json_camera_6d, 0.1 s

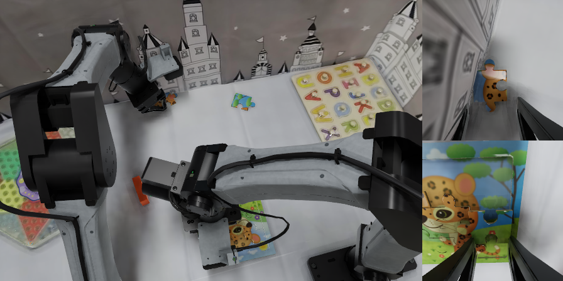R -1 155 657, 1 44 90, -98 19 -8, 38. L -129 -101 782, 33 26 91, 50 77 -40, 55. Camera 684, 0 -44 -90
{"right": {"position": [-0.001, 0.155, 0.657], "rotation": [0.201, 0.879, -0.432, -0.980, 0.185, -0.079], "gripper": 0.038}, "left": {"position": [-0.129, -0.101, 0.782], "rotation": [0.800, -0.586, -0.127, 0.498, 0.767, -0.404], "gripper": 0.055}}

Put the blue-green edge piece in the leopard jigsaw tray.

{"right": {"position": [-0.002, 0.157, 0.661], "rotation": [0.204, 0.878, -0.434, -0.979, 0.190, -0.076], "gripper": 0.026}, "left": {"position": [-0.129, -0.101, 0.782], "rotation": [0.800, -0.586, -0.127, 0.498, 0.767, -0.404], "gripper": 0.055}}
